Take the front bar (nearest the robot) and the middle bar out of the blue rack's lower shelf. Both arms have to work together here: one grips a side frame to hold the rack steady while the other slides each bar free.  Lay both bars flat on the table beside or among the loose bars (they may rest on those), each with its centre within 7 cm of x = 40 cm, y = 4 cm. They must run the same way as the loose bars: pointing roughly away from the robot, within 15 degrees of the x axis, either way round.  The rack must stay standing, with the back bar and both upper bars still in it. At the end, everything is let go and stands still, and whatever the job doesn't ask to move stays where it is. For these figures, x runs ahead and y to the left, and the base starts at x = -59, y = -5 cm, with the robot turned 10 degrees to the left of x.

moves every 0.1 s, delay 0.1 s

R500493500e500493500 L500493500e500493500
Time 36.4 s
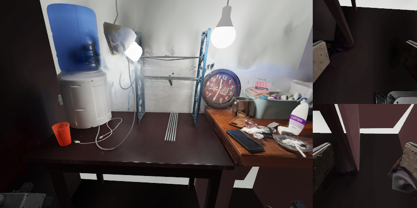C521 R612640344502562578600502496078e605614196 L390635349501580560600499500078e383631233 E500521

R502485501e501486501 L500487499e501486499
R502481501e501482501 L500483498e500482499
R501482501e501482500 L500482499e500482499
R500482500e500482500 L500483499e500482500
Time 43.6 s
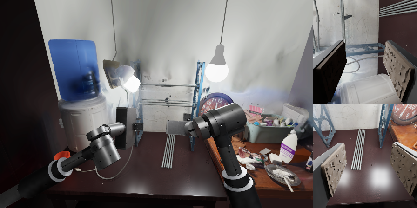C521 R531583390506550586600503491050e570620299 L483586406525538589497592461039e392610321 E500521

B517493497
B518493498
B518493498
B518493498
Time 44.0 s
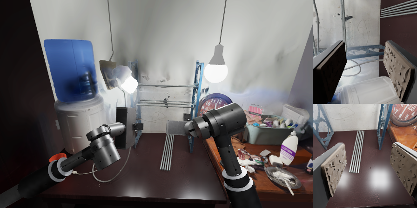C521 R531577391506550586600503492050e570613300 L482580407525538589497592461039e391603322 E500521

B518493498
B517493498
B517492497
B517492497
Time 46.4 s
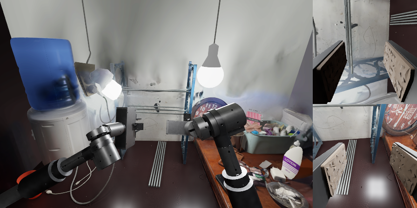C522 R527582387506550586600503492050e567619296 L479586403525538589497592461039e388609318 E500521

B517493498
B517493498
B517493497
B517493497
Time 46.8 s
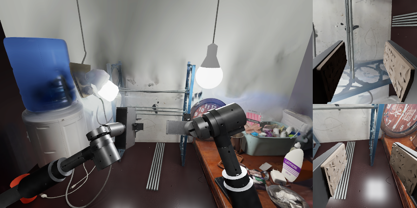C521 R527578386506550586600503492050e566615295 L478582402525538589497592461039e388605317 E500521

B518493498
B518493498
B518493498
B518493498
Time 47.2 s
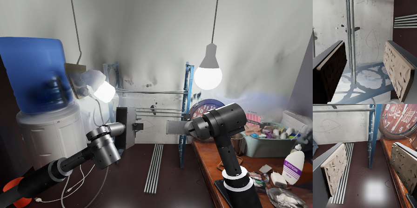C520 R529578388506550586600503491050e568615297 L481581404526538589497592461039e389605320 E500521

B518493498
B517493498
B517493498
B517493498
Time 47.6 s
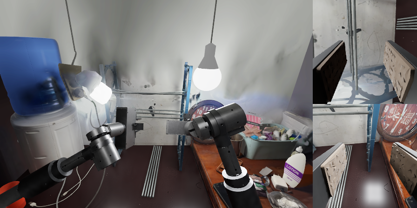C521 R529581388506550586600503491050e568618297 L480584405525538589497592461039e389608319 E500521

B517493497
B518493497
B518493498
B518493498
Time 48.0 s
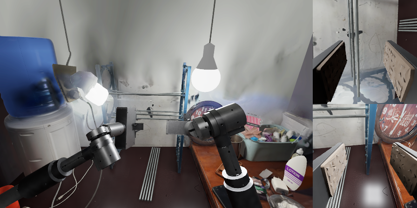C521 R529580387507550586600503490050e567617295 L480583403526538589497592461039e389607319 E500521

B518492498
B517492498
B517492498
B517493498
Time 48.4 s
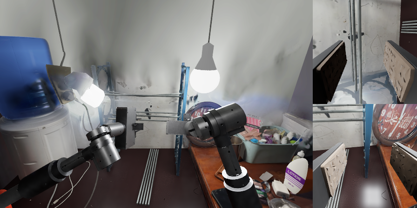C520 R524578389506550586600503492050e563615298 L475581405525538589498592461039e385605319 E500521

B518493498
B518493498
B518493497
B513495498
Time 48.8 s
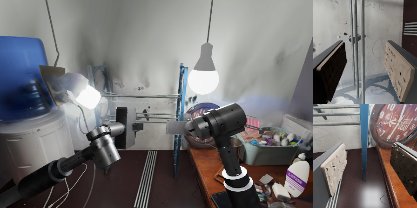C521 R528579388506550586600503492050e568616296 L480582404525538589498592461039e389606318 E500521

B508497499
hold
hold
hold
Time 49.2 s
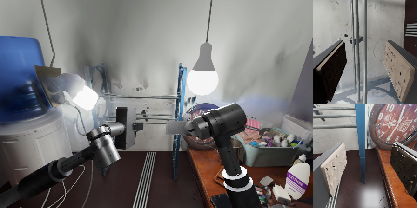C521 R531585388507550586600503490050e569622296 L483588405526538589497592461039e391612320 E500521

hold
R498504507 L499503508
R497508514 L498506515
R496511520500499500493 L498508521
R496513524500499500493 L498510525501500501500
R498512522500500500493 L498509524501500501492
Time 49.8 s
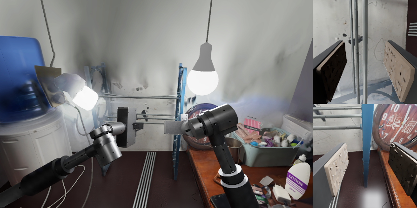C521 R529588394506550587600503492045e571622297 L483591412526538589497592461039e390611321 E500521

R500511519500500500494 L499508521500500500492
R501509516500500500495 L500506517500500500495
R502508514 L501505514
R501505510 L501503510
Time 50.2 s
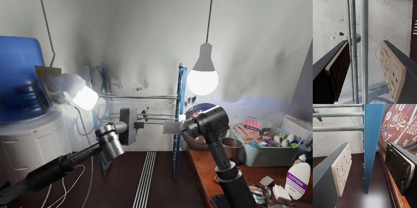C521 R529593402506550587600503492039e572622298 L482594420526538589496592462031e390610322 E500521

R500503507 L501502507
R500501503 L500501504
hold
hold
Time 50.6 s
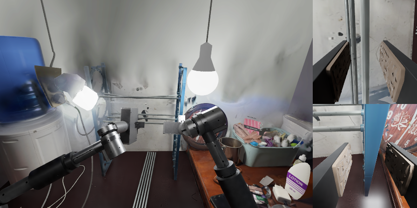C521 R530594404506550586600502491038e573622298 L483595422526538589496592462031e390610322 E500521

hold
R501502504500500500491 L500500501500500500491
R502504508500500500491 L501501503500500500491
R502503505 L501501503
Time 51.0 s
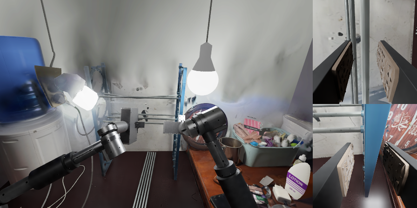C521 R530594406506550587600503492032e573622298 L483596423526538589496592462024e390610322 E500521

hold
hold
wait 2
R500500500500500500495 L500499500500499499495
R501499500500500500495 L500499500500499499495
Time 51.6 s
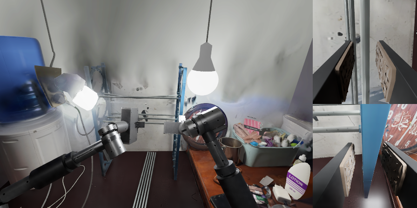C521 R530595406506550586600503491029e574622299 L483596423526538589497592462021e390609322 E500521

R500500500500500500495 L500499500500500500495
R500500500500500499495 L500499500500500500495
R500499500500500499495 L500499500500500500495
R500499500501500500495 L500500500500500500495
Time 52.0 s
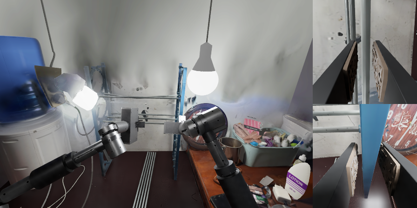C521 R530595406506550586600503491023e574622299 L483596423526538589497592462015e390610322 E500521

R500500500500500500495 L500499500500500500495
R500500500500500500495 L499499500500500500495
R501500500500500500495 L500500500500500500495
R500499500500500500495 L500500500500500500495
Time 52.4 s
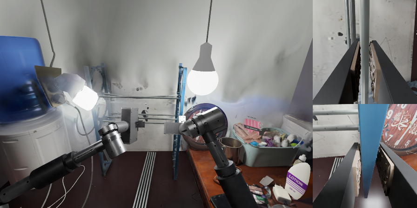C521 R531596406506550586600503491016e574622298 L483596423526538589497592462008e390610322 E500521

R500499500500500500495 L500499500500500500495
R500499500500500500495 L500499500500500500509
R500500500500500500495
R500500500500500500509 L502500500
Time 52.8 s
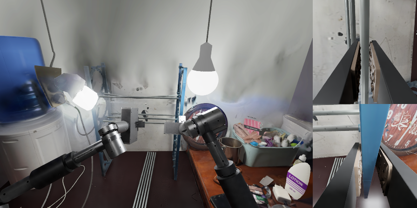C521 R531596406506550586600503491015e574622298 L483596423526538589497592462008e390610322 E500521

L505500500
L507499499
L508499499
L507499499
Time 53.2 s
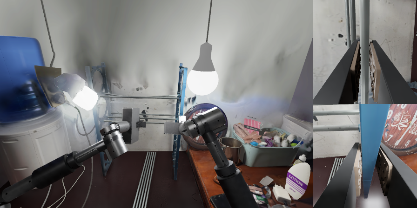C521 R531596406506550586600503491015e574622298 L485595423526538589497592462008e392609323 E500521

L506499500
L503499500
hold
hold
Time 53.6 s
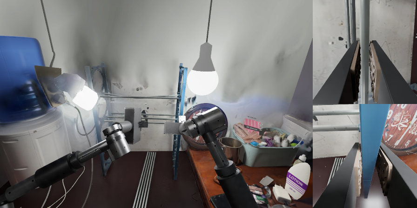C521 R531596406506550586600503491015e574622298 L486595423526538589497592462008e393609323 E500521

hold
R500499500500500500506 L504501500500500499506
L507502500
L504506501499501496500
L500508502499501494500
L489512504499501492500
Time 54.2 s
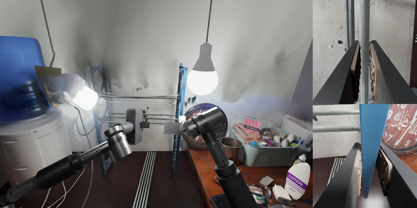C521 R531596406506550586600503491015e574622298 L489597423528537588500592461008e393610322 E500521

L482514505499502492500
L479515504499501492500
L481514503499501492500
L489514501498500494500
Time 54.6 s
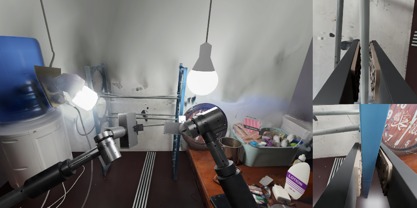C521 R530596406506550586600503491015e574622298 L482602425535535587510591460008e387615316 E500521

L495514500498499497500
L507517502497497502500
L515522505496495507500
L522519504494493506500
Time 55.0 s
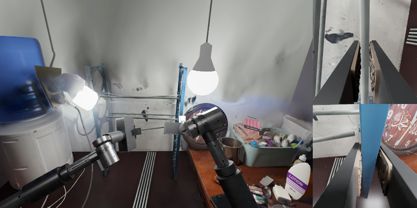C521 R530596406506550586600503491015e574622298 L480609426533537587513589457008e386617314 E500521

L524515503492491503500
L519513498489488500500
L511512493487486497500
L504514485485484494500
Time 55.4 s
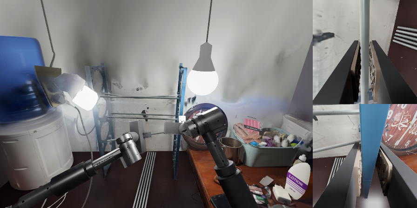C521 R530596406506550586600503491015e574622298 L488617427519549585515584448008e402614319 E500521

L499519479484482493500
Re496500496 L497526477480480494500
Re496500496 L495530478477479493500
L495531481477479491500
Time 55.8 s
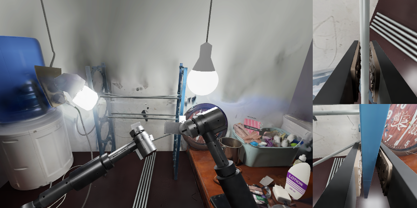C521 R531596407507550586600502491015e573622298 L487628418499572569541563434008e418611320 E500521

L494533484477478491500
L493532489480477489500
L493530493483476488500
L492529496485476487500
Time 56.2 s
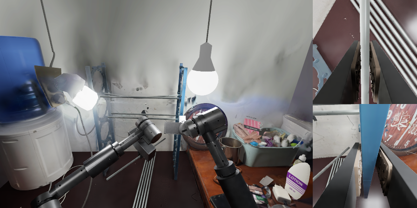C521 R531596407507550586600502491015e573622298 L483642413493591542571534438008e428606322 E500521

L492527497486476486500
L493527497490478487500
L494526498493480489500
L495526497495483493500
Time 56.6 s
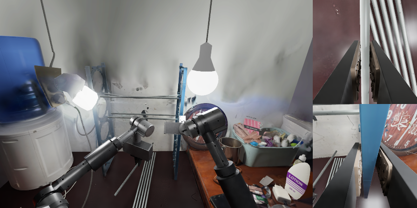C521 R531596407507550586600502491015e573622298 L479654412500597523593509463008e429604323 E500521

L497527497496485495500
L499524498498488497500
L499521498499491498500
L499515499499495499500e496502499
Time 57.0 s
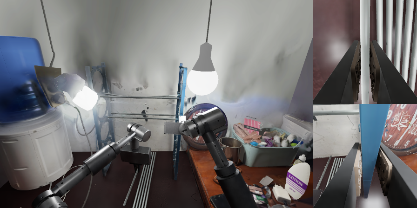C521 R531596407507550586600502491015e573622298 L478664411502598518598501481008e429606322 E500521

L499510499499497499500e496500501
L499504500
hold
hold
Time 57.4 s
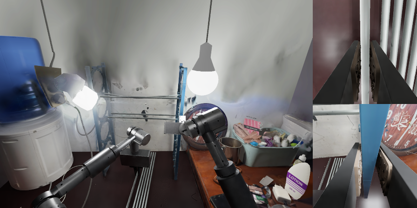C521 R531596407507550586600502491015e573622298 L478668411503598517599500487008e428607322 E500521

hold
L500502500
L500504500
L500505500
L500506500
L500504500
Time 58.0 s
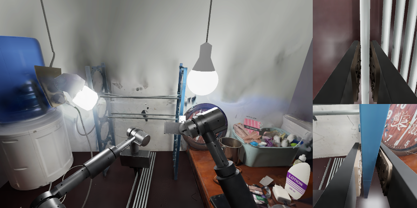C521 R531596407507550586600502491015e573622298 L478670411503598518599500487008e428607322 E500521

L500502500
L501500500500500500514
L501500500500500500505
hold
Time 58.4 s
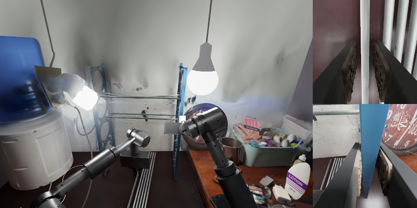C521 R531596407507550586600502491015e573622298 L478671411503598517599500487016e428607322 E500521

hold
hold
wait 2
L500492500
L499486500
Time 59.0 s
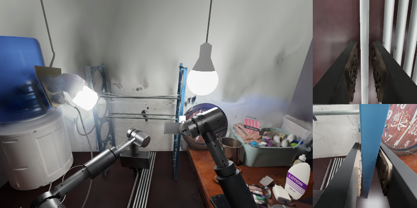C521 R531596407507550586600502491015e573622298 L478671411503598517599499487013e428607321 E500521

L500473499501506501500
L500463498501512502500
L500458500501517504505
L500457502502521506505
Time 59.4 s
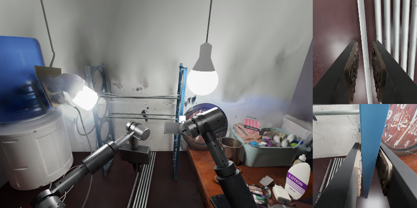C521 R531596407507550586600502491015e573622298 L478659410502598518597502475015e427605323 E500521

L501455504504525508508
L501455505505527510506
L501454506507528511507
L501453507509528511506
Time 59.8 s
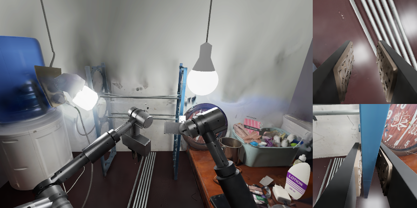C521 R531596407507550586600502491015e573622298 L478641411498597524579517441025e427600327 E500521

L502452507513528511508
L503451507516528512506
L504451507521528512500
L504452508524528512500
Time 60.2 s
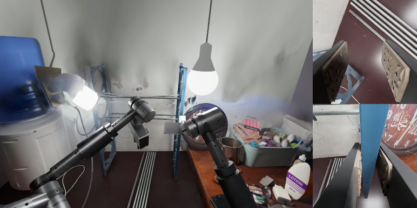C521 R531596407507550586600502491015e573622298 L480622414496591542548538421035e424598330 E500521

L504457509525526509500e463510498
L503461510525523506500e458511497
L499467512524519505500
L499469513524516503500
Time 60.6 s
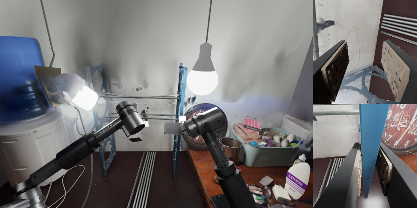C521 R531596407506550586600502491015e573622298 L483601418511566575509574434035e408603329 E500521

L499477516521512501500
L499483517518510500500
L499495521512506500500
L499504525507503500500
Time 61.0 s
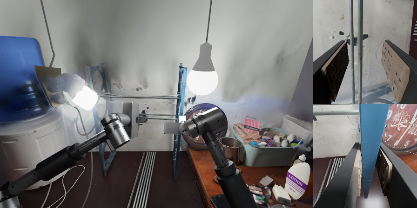C521 R531596407507550586600502491015e573622298 L483592425524542588499590457035e395607325 E500521

L501508524503501500500
L501509522
L501507517500500500495
L501504512500500500495
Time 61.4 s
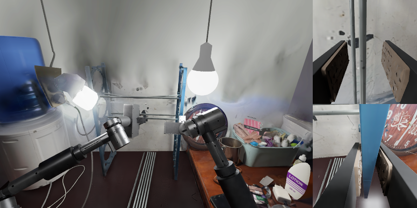C521 R531596407507550586600502491015e573622298 L483596434526538589498592461034e393607326 E500521

L501502508
L501501506
L500500503
hold
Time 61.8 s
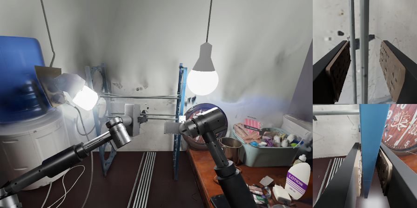C521 R531596407507550586600502491015e573622298 L484597438526538589498592461031e394606326 E500521

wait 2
L501500501500501501495
L501501502500501501495
L500500502500500501495
L500499501500500501495
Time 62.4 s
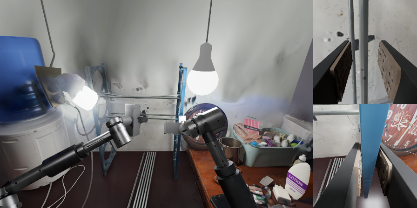C521 R531596407507550586600502491015e573622298 L484597438526538589497592461027e394605326 E500521

L500499500500500500495
L500500500500500500495
L500500500500500500495
L500499500500500500495
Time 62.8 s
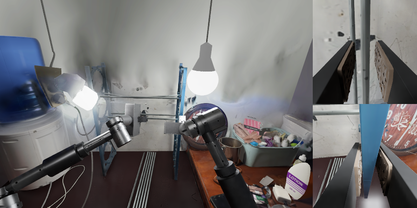C521 R531596407507550586600502491015e573622298 L484597438526538589497592461020e394605327 E500521

L500500500500500500495
L500500500500500500495
L500500500500500500495
L500499500500500500495
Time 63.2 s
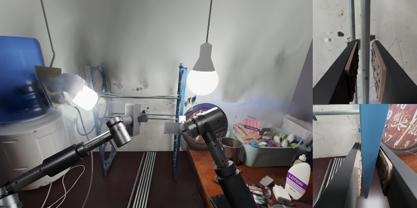C521 R531596407507550586600502491015e573622298 L484597438526538589497592461013e394605327 E500521

L500500500500500500495
L500500500500500500495
L500499500500500500495
L500499500500500500495
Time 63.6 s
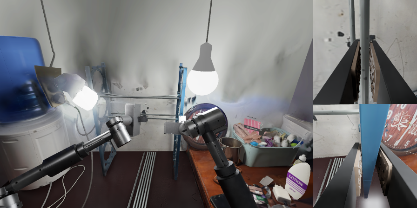C521 R531596407507550586600502491015e573622298 L484597438526538589497592461007e394605327 E500521

L500499500500500500509
L502500500
L505500500
L507499499
L508499499
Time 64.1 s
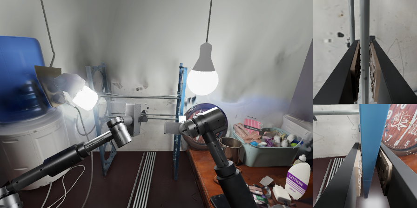C521 R531596407507550586600502491015e573622298 L485597438526538589497592461008e395605327 E500521

L507499499
L506499500
L503500500
hold
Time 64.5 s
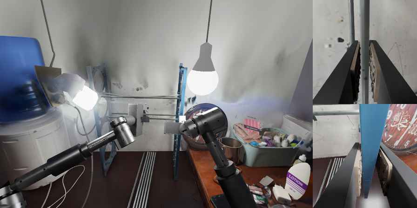C521 R531596407507550586600502491015e573622298 L488597438526538589497592461008e397605327 E500521

hold
hold
L504500499500500499506
L508502499
L505505498500499497500
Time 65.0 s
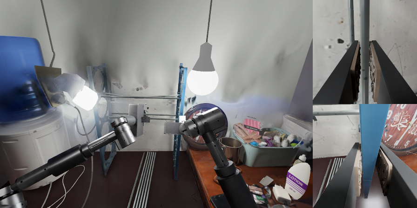C521 R531596407507550586600502491015e573622298 L488597438526538589497592461008e398605327 E500521

L500507497500499495500
L488511496500497493500
L479513496500497493500
L478515495499496493500
